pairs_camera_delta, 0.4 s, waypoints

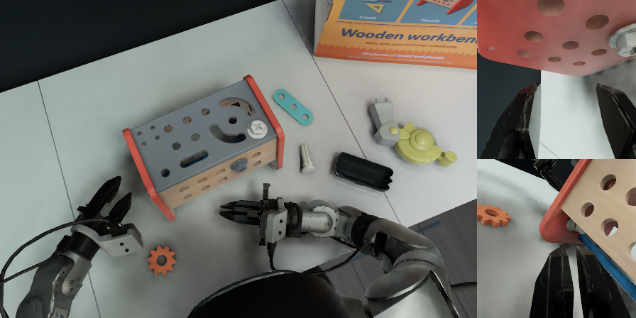R -23 95 681, -100 -8 2, 8 -99 -14, 8. L -208 55 657, 37 -74 57, 18 65 73, 43. Camera 739, 0 -30 -95

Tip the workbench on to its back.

R: position x=-29 y=-2 z=+22 rotation rx=-26.6 ry=+3.0 rz=+16.6 grip=-1 | L: position x=-1 y=-5 z=-4 rotation rx=+0.9 ry=-0.1 rz=-0.4 grip=-1
